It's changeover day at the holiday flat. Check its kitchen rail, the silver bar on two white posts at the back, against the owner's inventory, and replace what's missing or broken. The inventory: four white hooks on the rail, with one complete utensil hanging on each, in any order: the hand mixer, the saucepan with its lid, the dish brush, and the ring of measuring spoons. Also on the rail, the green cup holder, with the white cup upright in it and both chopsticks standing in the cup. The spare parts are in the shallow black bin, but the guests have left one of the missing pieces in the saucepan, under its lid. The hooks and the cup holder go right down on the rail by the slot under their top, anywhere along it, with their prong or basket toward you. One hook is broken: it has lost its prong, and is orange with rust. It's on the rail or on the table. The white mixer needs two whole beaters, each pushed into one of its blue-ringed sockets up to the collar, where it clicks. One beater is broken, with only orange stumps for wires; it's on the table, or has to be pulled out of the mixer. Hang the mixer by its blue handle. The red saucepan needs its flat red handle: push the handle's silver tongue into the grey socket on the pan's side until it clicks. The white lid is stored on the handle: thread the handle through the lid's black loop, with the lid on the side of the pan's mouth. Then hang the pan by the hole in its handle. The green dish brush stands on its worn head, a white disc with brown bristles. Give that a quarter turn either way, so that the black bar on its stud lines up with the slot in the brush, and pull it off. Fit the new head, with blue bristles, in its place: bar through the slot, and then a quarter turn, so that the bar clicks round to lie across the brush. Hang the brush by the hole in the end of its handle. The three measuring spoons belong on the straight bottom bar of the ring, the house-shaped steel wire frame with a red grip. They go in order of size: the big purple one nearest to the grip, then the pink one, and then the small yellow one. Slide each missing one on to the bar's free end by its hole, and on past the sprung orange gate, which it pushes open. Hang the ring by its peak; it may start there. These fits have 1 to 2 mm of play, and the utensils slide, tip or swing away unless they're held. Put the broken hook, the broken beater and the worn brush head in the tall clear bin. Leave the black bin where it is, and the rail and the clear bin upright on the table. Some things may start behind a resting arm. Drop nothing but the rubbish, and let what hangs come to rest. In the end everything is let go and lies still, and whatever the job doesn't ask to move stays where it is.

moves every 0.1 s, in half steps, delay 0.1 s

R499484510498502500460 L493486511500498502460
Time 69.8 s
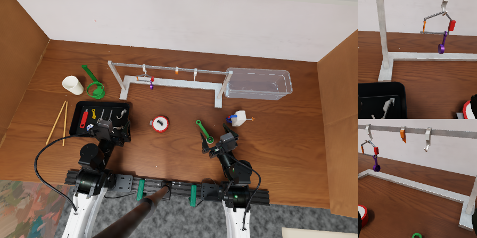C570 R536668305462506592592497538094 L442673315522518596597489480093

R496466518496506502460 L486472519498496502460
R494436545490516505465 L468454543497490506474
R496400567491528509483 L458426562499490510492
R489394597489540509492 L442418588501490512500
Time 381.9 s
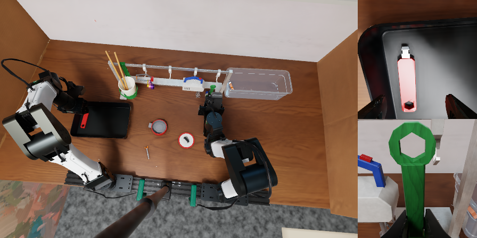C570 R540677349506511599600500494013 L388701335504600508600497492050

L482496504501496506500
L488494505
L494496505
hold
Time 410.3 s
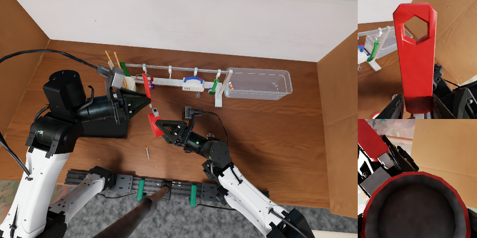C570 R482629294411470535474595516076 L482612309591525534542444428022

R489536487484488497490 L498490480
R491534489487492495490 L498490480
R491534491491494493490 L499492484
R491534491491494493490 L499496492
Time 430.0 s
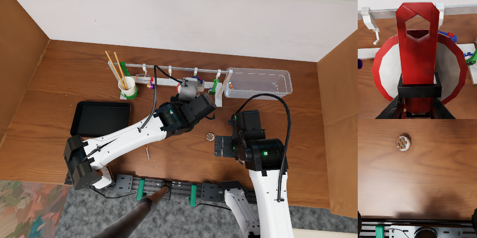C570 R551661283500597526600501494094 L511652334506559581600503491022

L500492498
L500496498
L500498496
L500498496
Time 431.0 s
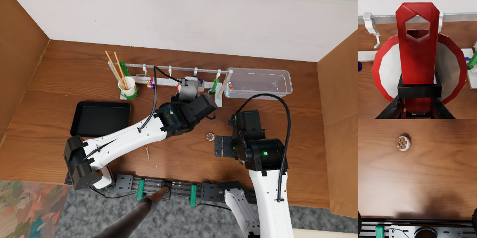C570 R551661283500597526600501494094 L511652334506558582600502491022

hold
hold
hold
hold
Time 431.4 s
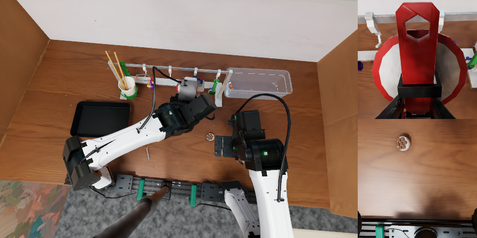C570 R551661283500597526600501494094 L510651334506558582600502491022

hold
L488520505492500499490
L477538510486500499490
L463564515478500500490
L452580523472498501490
L446588523468500501490
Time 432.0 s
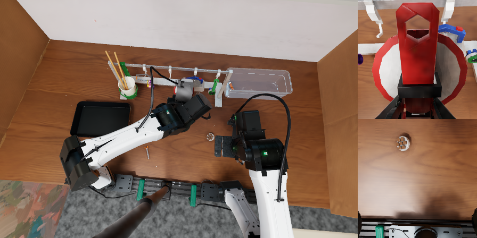C570 R551661283500597526600501494094 L505660335505564577600502492022

L450590521468502499490
L452588519468504499490
L453586516468504499490
L468560521474506498490
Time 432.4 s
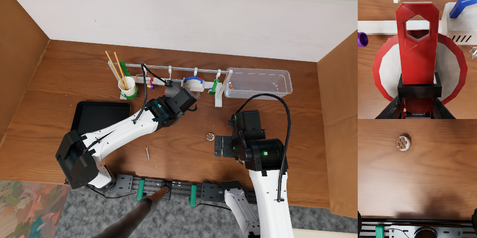C570 R551661283500597526600501494094 L495674339503575566600502494022

L482538526480506498490
L497518528486506499490
L505508532490506501490
L511502533492504501490
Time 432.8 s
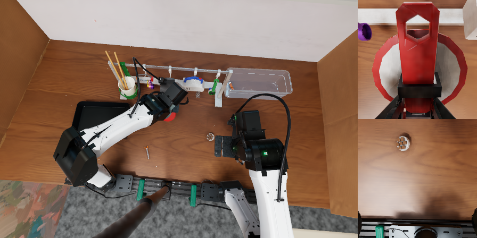C570 R551661283500597526600501494094 L492677341504579561600501493022

L511496535494504499490
L509494533
L507496533
L508502525
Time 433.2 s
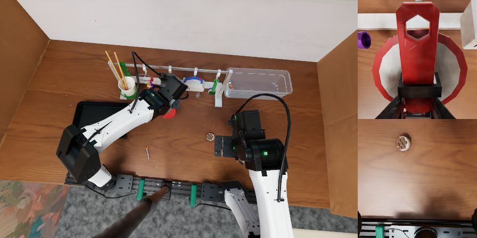C570 R551661283500597526600501494094 L493674345505580560600500492022

L508506521
L508510517
L506510518
L505510516
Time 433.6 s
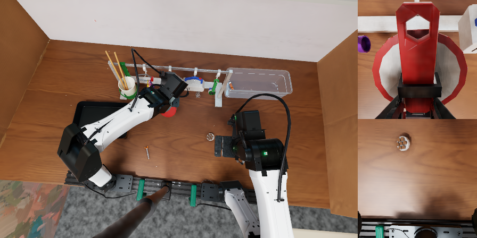C570 R551661283500597526600501494094 L493674345505580560600500492022

L505508516
L503508512
L503504508
L502500504
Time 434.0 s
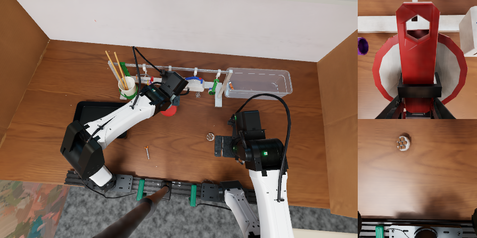C570 R551661283500597526600501494094 L494675347505581559600500492022

hold
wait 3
L500506504
L501508510
L501512514
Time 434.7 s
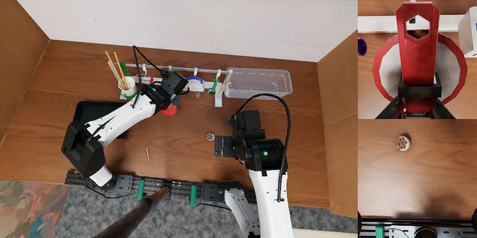C570 R551661283500597526600501494094 L494676347505581558600500492022

L504510518
L504508518
L503508516
L505504512
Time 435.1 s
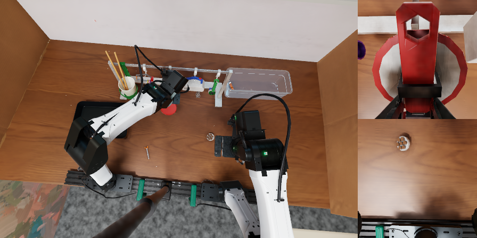C570 R551661283500597526600501494094 L493678350504582558600500492022

L505500506
L504498504
L504496504
L504496504
L504496504
L502498502
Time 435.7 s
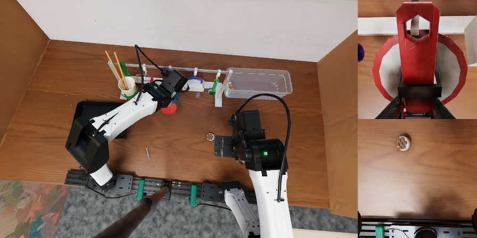C570 R551661283500597526600501494094 L494678350505581558600500492022

hold
hold
hold
hold
L497504494508500501490
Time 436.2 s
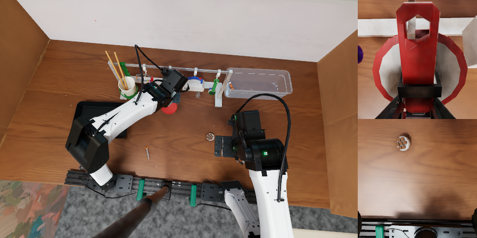C570 R551661283500597526600501494094 L494678351505581558600500492022

L497508488518500500490
L489520489530500501490
L481526494541500504490
L482536500547500508490
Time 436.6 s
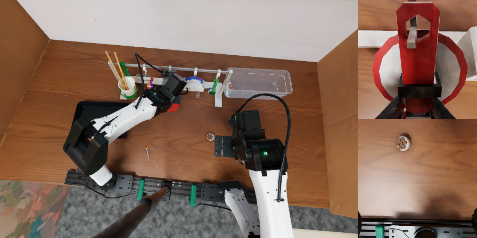C570 R551661283500597526600501494094 L496680354510569572599494491022

L480548502545498512490
L478546502543498514490
L478546502542496516490
L472548507540494518490
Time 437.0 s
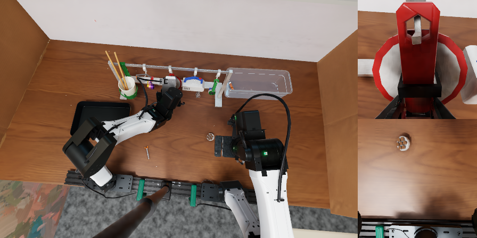C570 R551661283500597526600501494094 L497681358513541590599491489022

L467546509538492519490
L467544509534490521490
L472544505530492519490
L484530505524494518490
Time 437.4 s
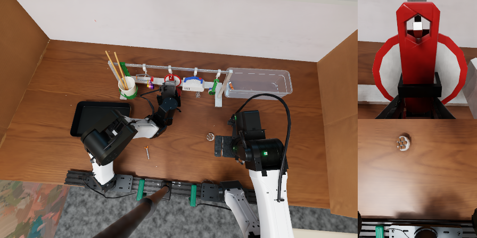C570 R551661283500597526600501494094 L496682362512514598599492490022

L493520509517496514490
L494514505507498511490
L494510503503498510490
L496506500501498506490
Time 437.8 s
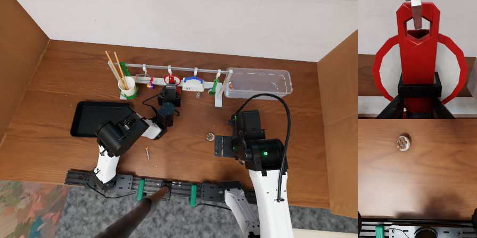C570 R551661283500597526600501494094 L496684363510507599599497490022

L498506500
L498506500
L498506500
L498506498
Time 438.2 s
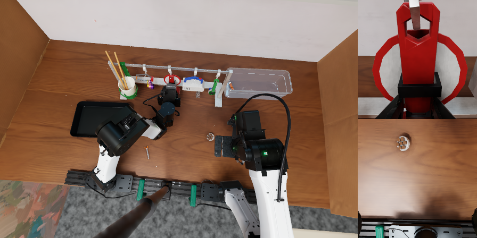C570 R551661283500597526600501494094 L496684363510507599600498490022

L498506498
L500506498
L500506498
L500506498
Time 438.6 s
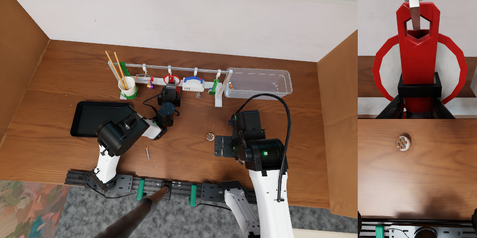C570 R551661283500597526600501494094 L495684363509507599600498491022

L500506498
L500506498
L500506498498500502516
L500504498498500500516
L500504498498500500513
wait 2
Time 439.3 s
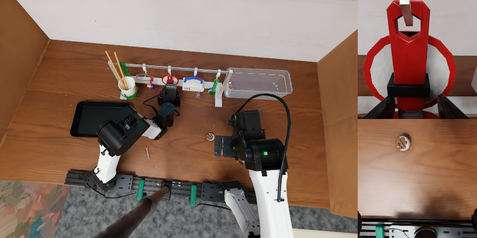C570 R551661283500597526600501494094 L495685363509507599600499491036

hold
hold
hold
L498494476500502500500
L496492454
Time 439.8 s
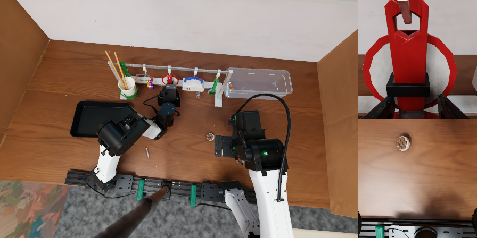C570 R551661283500597526600501494094 L495685363509508599600499491036

L490490437
L495472428
L497468442505498493500
L494476456505496493500
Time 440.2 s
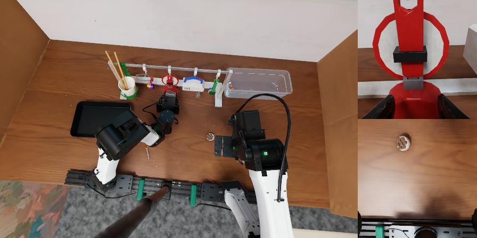C570 R551661283500597526600501494094 L495687353510510599599502489036

L494480474503496494500
L493482485503496494500
L495478492503498494500
L497478492503500494500
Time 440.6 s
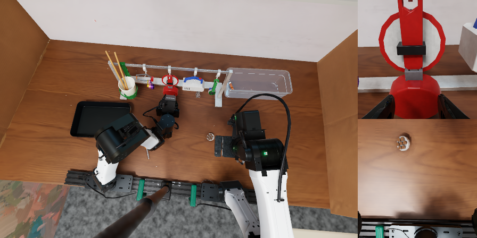C570 R551661283500597526600501494094 L494687351509509599600502491036

L497478492503500494500
L499478492503500494500
L499482494
L500492496
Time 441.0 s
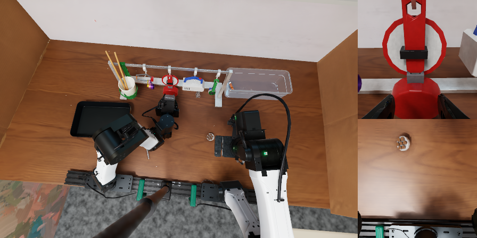C570 R551661283500597526600501494094 L494685350509508599600500491036

hold
hold
hold
hold
R480518498496496500460 L480498500492504503500
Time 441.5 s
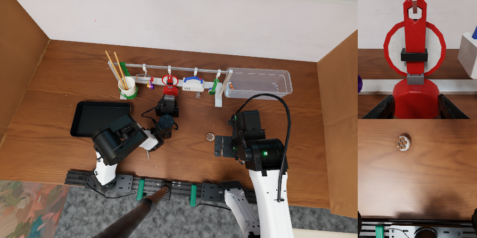C570 R551661283500597526600501494094 L493684350509508599600499491036

R459534494492490499460 L462496498487508507500
R419554493488486497460 L437486492475518508500
R393562496486486495471 L417482490467524509500
R368558504487488495483 L408474482462530506500
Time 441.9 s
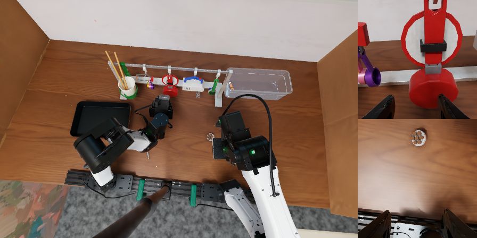C570 R535668283496598519599502512028 L479684347511527596599507487036

R356552511492492497500 L416470478460538504500
R350556508492492497500 L424458483462542502500
R348556506492490497500 L433444488466548503500
R346552508492488499500 L436446486464552505500
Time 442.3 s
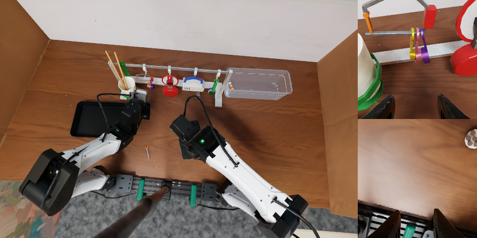C570 R512678284497599511597500524026 L460682343517551585597506477036

R344554508490486499500 L438440484466554505500
R344554506490482499500 L440452479467556507500
R340554505488480501500 L440460481469556507500
R350556506488480501500 L459462492480552504500
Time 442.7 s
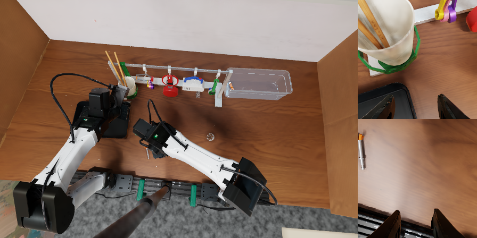C570 R486688286500600505593498536026 L444678336526574561592500461036

R358556505488480503500 L476468500490544503500
R406558503492486503500 L497476506500534500500
R448558499494492505500 L503480514506524499500
R480536496496496502500 L505486516506516497500
